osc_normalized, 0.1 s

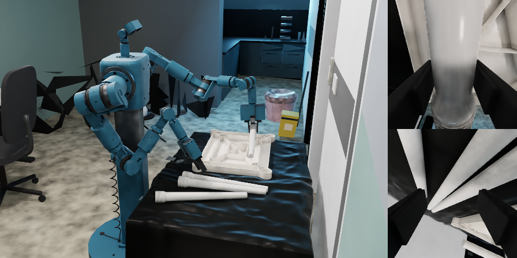R 389 -207 111, 51 -4 -86, -40 87 -28, 56. L 655 302 124, 9 5 -99, -99 8 -9, 39. Camera 514 -1777 881, -9 93 -34, 99 10 0

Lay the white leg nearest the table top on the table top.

[-0.026, 0.065, -0.001, 0.084, 0.041, -0.163, -0.41, 0.039, 0.027, -0.075, 0.010, -0.013, -0.005, 1.00]
